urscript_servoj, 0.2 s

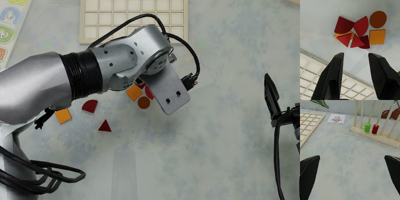R joints 5 -16 -24 -34 17 34 30, 275 -232 110, 93 19 -32, 20 -98 -1, 82. L joints -102 30 -101 12 -10 15 -67, 283 19 53, -1 3 -100, -60 80 3, 31. Camera 151 5 686, 13 1 -99, 3 -100 0
servoj([0.0910, -0.2829, -0.4220, -0.5850, 0.3015, 0.5927, 0.5195]) # right
rq_move(0) # right
servoj([-1.7802, 0.5185, -1.7638, 0.2055, -0.1799, 0.2559, -1.1655]) # left
rq_move(158) # left

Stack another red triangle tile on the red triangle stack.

servoj([-1.7601, 0.4967, -1.7236, 0.1618, -0.2590, 0.5123, -1.1302]) # left
rq_move(161) # left
